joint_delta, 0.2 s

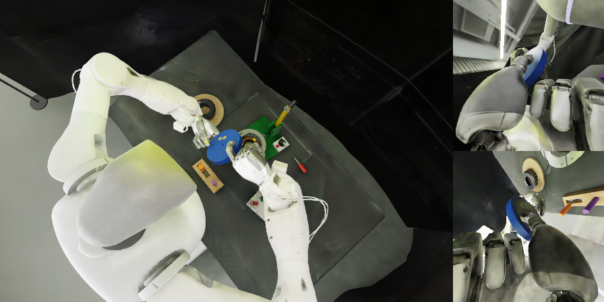R joints 98 -56 -18 106 -132 -51 20, 380 -4 295, 33 77 -55, 14 -62 -78, 17, tips -47 -83 196, -44 -107 195, -27 -77 97, -7 -79 92, 11 -87 82. L joints 94 -47 -46 92 6 50 19, 320 66 227, -48 -70 53, 16 -66 -74, 32, tips -49 73 196, -49 114 195, -27 78 99, -5 80 94, 13 85 84. Camera 222 -158 1119, 14 19 -97, 75 -66 -2

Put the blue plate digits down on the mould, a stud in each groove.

R500500500500500500500483t500500500i500500500 L496502514498513497482490t501502499i501498500r500500500
